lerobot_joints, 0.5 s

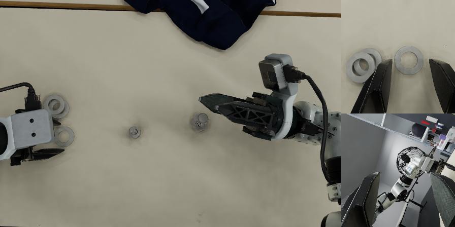R joints -58 -34 24 51 80 58 81, 321 -52 158, 18 91 37, 32 30 -90, 52. L joints -47 61 -27 28 -12 0 -80, 294 205 21, 7 -57 -82, -99 -14 2, 38. Camera 241 10 683, 13 0 -99, -3 -100 0
{"right_j1.pos": -57.6, "right_j2.pos": -34.0, "right_j3.pos": 24.4, "right_j4.pos": 51.2, "right_j5.pos": 80.1, "right_j6.pos": 58.1, "right_j7.pos": 80.9, "right_grip.pos": 63, "left_j1.pos": -47.1, "left_j2.pos": 60.6, "left_j3.pos": -27.3, "left_j4.pos": 27.8, "left_j5.pos": -11.6, "left_j6.pos": 0.0, "left_j7.pos": -80.5, "left_grip.pos": 47}

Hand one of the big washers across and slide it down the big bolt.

{"right_j1.pos": -57.6, "right_j2.pos": -34.0, "right_j3.pos": 24.4, "right_j4.pos": 51.2, "right_j5.pos": 80.1, "right_j6.pos": 58.1, "right_j7.pos": 80.9, "right_grip.pos": 65, "left_j1.pos": -47.9, "left_j2.pos": 61.8, "left_j3.pos": -32.4, "left_j4.pos": 29.3, "left_j5.pos": -15.2, "left_j6.pos": -2.3, "left_j7.pos": -77.2, "left_grip.pos": 48}
